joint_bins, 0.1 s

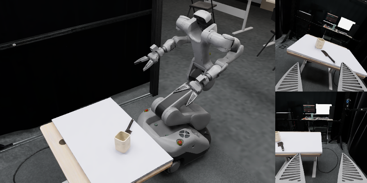R joints -143 3 9 -167 5 -24 6, 214 -261 244, 94 0 -35, 0 -100 1, 119. L joints 142 -18 -9 -166 -17 30 -12, 208 258 231, 93 0 -37, 13 -94 33, 119. Base. Camera 1249 1362 1309, -44 -70 -56, -85 53 0

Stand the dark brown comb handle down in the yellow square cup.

128 128 128 128 128 128 128 253 128 128 128 128 128 128 128 254 132 128 128
